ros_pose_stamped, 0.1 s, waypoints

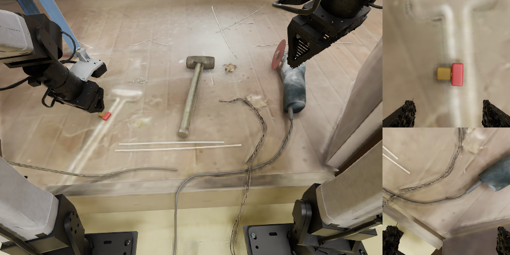R 282 -234 244, 16 12 -98, 60 -80 0, 79. L 349 250 71, 35 -8 -93, -39 -92 -7, 56. Camera -78 -10 483, 63 0 -78, -4 -100 -3
right_pose: {position: {x: 0.2816, y: -0.2344, z: 0.2441}, orientation: {x: -0.944, y: -0.312, z: -0.098, w: 0.033}}
right_gripper: {position: 0.0787}
left_pose: {position: {x: 0.3494, y: 0.2505, z: 0.0715}, orientation: {x: 0.963, y: -0.201, z: 0.181, w: 0.002}}
left_gripper: {position: 0.0558}

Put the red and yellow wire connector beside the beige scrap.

right_pose: {position: {x: 0.2819, y: -0.2346, z: 0.2443}, orientation: {x: -0.945, y: -0.310, z: -0.097, w: 0.033}}
right_gripper: {position: 0.0799}
left_pose: {position: {x: 0.3618, y: 0.2469, z: 0.0250}, orientation: {x: 0.971, y: -0.191, z: 0.143, w: 0.018}}
left_gripper: {position: 0.0556}
